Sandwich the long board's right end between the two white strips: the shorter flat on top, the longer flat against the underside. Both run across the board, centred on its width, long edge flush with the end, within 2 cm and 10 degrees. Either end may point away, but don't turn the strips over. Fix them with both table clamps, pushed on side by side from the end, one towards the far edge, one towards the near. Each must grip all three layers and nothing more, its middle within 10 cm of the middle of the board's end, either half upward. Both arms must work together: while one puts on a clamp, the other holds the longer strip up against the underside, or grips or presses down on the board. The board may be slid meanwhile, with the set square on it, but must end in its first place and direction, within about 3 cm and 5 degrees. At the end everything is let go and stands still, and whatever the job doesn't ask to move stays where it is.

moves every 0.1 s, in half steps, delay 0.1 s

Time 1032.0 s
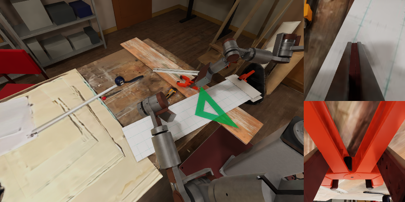C552 R563670423454586522458500409045e678615421 L520669369541577549577500436000e523627259

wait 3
R500488500
R500476500
R500484500
R500484500
R500476500
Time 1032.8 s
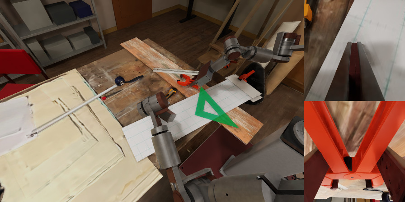C552 R563666423455586521458500409045e677614422 L520669369541577549577500436000e523627259

R500470500
R500472500
R500476500
R500488500
R498496500
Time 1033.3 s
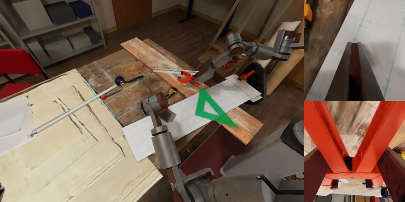C552 R563660423454586522458500409045e676613423 L520669369541577549577500436000e523627259

hold
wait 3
R501504492491504505490e510508499
R503508473465516514490e533528490
R505506459437532527490e562550479
R510492465416548538490e589564468
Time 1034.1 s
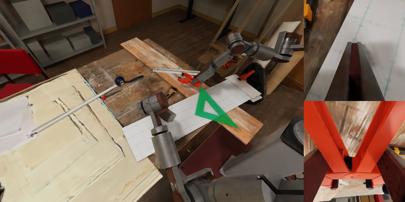C552 R564660417444583501445464424045e687619420 L520669369541577549577500436000e523627259

R522472496406560541490e608568460
R535452540404568543490e617562453
R552444583410570542490e621552452
R566448607422566537490e612538455
R568458605441552529490e591524464
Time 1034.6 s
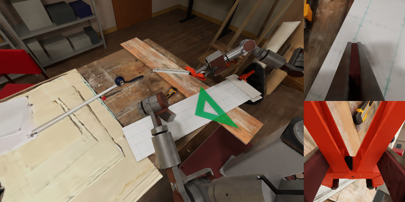C552 R575647434413549491450414512045e710631411 L520669369541577549577500436000e523627259

R550476569466532518490e556514478
R521492528489512507490e525506489
R504498504
hold
hold
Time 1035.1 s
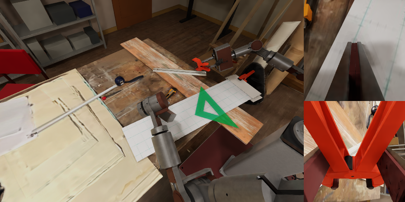C552 R580644440410544495457413525045e720634406 L520669369541577549577500436000e523627259

hold
R508502497492502501490e505502493
R527504491472506501490e518508478
R555508486448512504490e534514460
R584506481426518506490e552518440
R612500479410520508490e566518424
R637490485403520511490e575514415
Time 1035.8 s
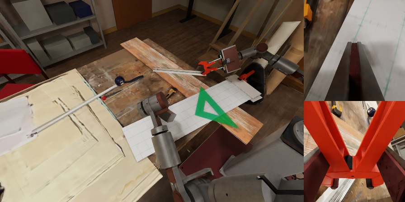C552 R596644436407533486467438571045e729636395 L520669369541577549577500436000e523627259

R660478494397522514490e584506408
R679466500399522515490e590498405
R694454505405520519490e592488405
R702446508416518521490e589478410
R698442506428516520490e583472416
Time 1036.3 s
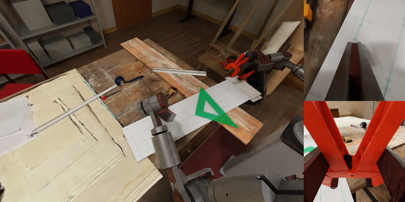C552 R649632437401499489489523597045e752634371 L520669369541577549577500436000e523627259

R683442502442512519490e574468427
R655446497457510515490e562468441
R616456495471506511490e545474457
R570474494483504508490e527484475
R526490497494502503490e511494489
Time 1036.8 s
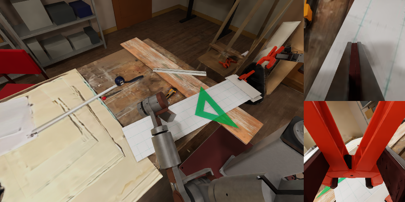C552 R680621437401486497491550586045e764629359 L520669369541577549577500436000e523627259

R506498499
hold
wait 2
R503520506486506502490e492502487
R516572520451520508490e474504451
R534638520409536514490e452504409
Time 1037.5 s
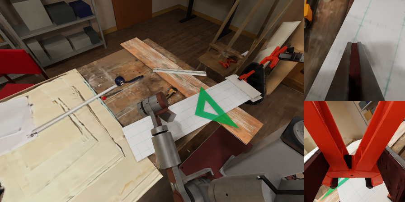C552 R683631439402483511496570571045e760628349 L520669369541577549577500436000e523627259

R548694499385546519490e437496382
R550718460382546523490e432488381
R543698435398540521490e438482398
R526628441435526513490e458484434
R509550471474512505490e483492472
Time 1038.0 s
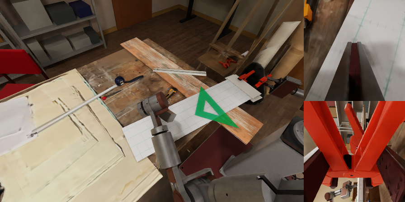C552 R692674429415496552494600497045e750627330 L520669369541577549577500436000e523627259

R501508494
hold
hold
hold
R491500495 L500504500
R481500490 L500506500
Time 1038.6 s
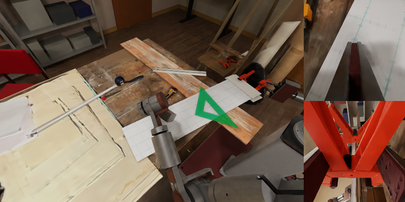C552 R692675428415496553493600496045e747626326 L520669369541577549577500436000e523627259

R479500488 L500506500
R479500488 L500506500
R481500490 L500506500
R487500493
R489500493
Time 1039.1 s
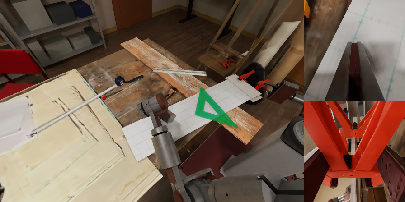C552 R688675426415496553493600495045e745625324 L520670369541577549577500436000e523628259

R487500493 L500502500
R487500491
R489500493
R489500495
R489500495 L500502500
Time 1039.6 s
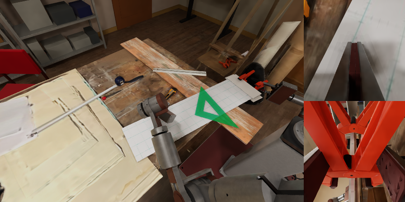C552 R685675425415496553493600495045e743625323 L520671369541577549577500436000e524628259

R491500495
R493500495
R494500497
R494500497 L500502500
R494500497
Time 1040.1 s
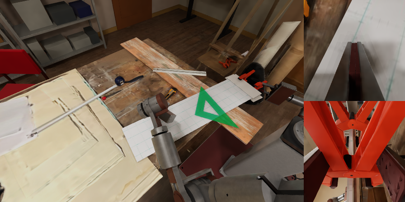C552 R683675423415496553493600495045e742625322 L520671369541577549577500436000e524628259

R496500496
R496500498
R496500498
R496500498
R496500496e510498501
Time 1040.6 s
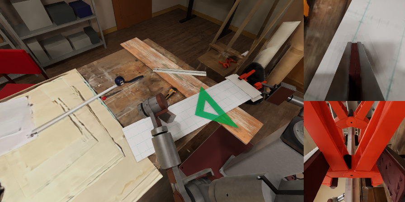C552 R682675423415496553493600495045e742625321 L520671369541577549577500436000e524628259

R496500496e510498501 L500502500
R496500498
R496500498
R496500496
R496500498
R496500498 L500502500
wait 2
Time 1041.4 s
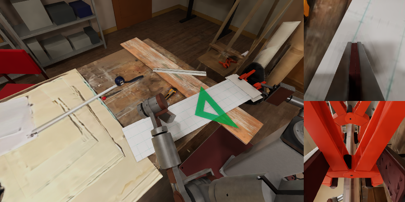C552 R680675422415496553493600495045e742624320 L520671369541577550577500436000e524628259

hold
hold
R500498500500500500514
R498496498500500500505
R496496498500500502508
R496496498
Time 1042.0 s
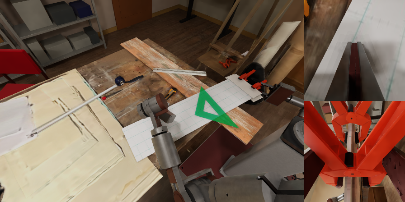C552 R680674422415496553493600496056e742624320 L520671369541577550577500436000e524628259

R496496498500500500508
R496496496500500500506
R498498496500500500512
R498498498500500500509
R496498498500500500514e512498501
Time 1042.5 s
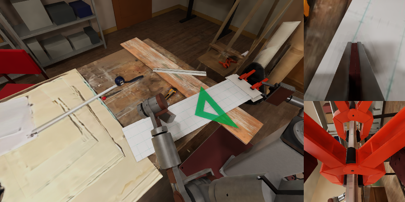C552 R679673421415495553492600496073e742624319 L520671369541577550577500436000e524628259

R496498498500500500511e512498501
R494500497
R489500495
R501500492
R513500489
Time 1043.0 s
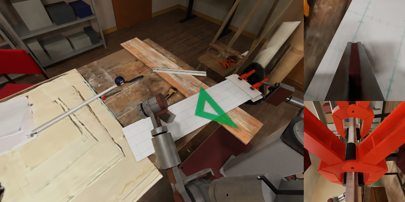C552 R678673420415496553492600495084e743623318 L520671369541577550577500436000e524628259

R521502486
R523502485
R523502487
R521500488 L500492500
R519500490e520492498 L500482500
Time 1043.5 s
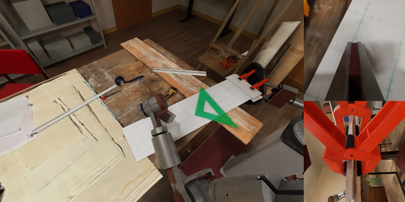C552 R682674416415496553492600495084e745621317 L520671369541577550577500436000e524628259

R515502490e520494498 L500480500
R513502490 L500482500
R509500495 L498486500
R506500497 L500488500500500500540
R504500498 L500488500500500500540
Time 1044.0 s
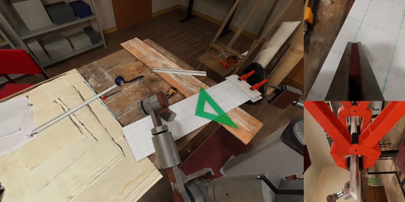C552 R685674415415496553492600495084e747620316 L520667369541577550577500436015e523627259

R504500498 L500488500500500500540
L500488500500500500540
R502500500 L500488500500500500534
R504500500 L500490500500500500513
L500492500
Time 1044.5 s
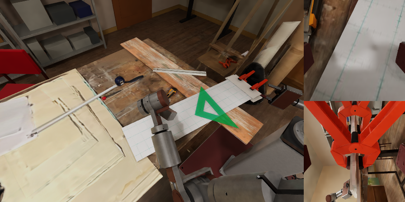C552 R686674414415496553492600495084e748620316 L520664369541577550577500436083e522627260

R502500498 L500492500
L500492500
L500494500
R502500500 L500494500
L500494500
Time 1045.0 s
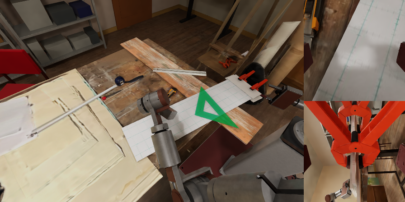C552 R686674414415496553492600495084e748620316 L520662369541577550577500436083e522627260

R502500498 L498496500
L500496500
L500494500
R502500500 L500494500
L500496500
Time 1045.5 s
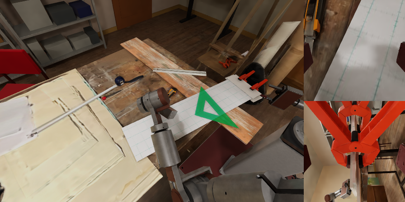C552 R686674414415496553492600495084e748620316 L520661369541577550577500436083e522626260

L500496500
R502500500 L500494500
L500494500
R502500498 L500496500
hold
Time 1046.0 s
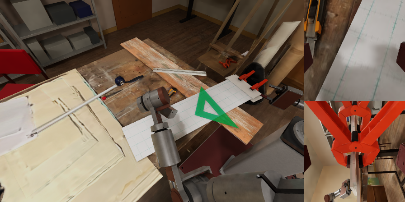C552 R687674414415496553492600495084e748620316 L520660369541577550577500436083e521626260

hold
hold
hold
hold
hold
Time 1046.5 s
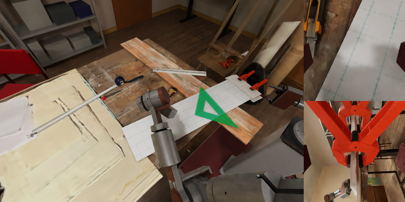C552 R687674414415496553492600495084e748620316 L520660369541577550577500436083e521626260

hold
hold
hold
hold
hold
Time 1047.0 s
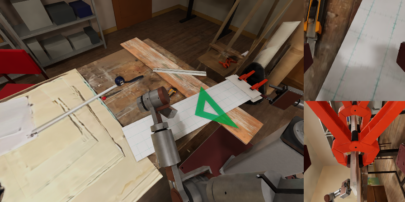C552 R687674414415496553492600495084e748620316 L520660369541577550577500436083e521626260

hold
hold
hold
hold
hold
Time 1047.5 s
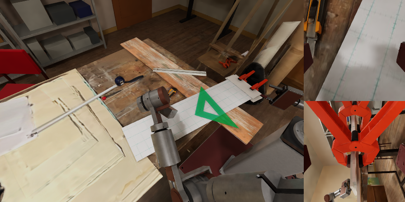C552 R687674414415496553492600495084e748620316 L520660369541577550577500436083e521626260

done
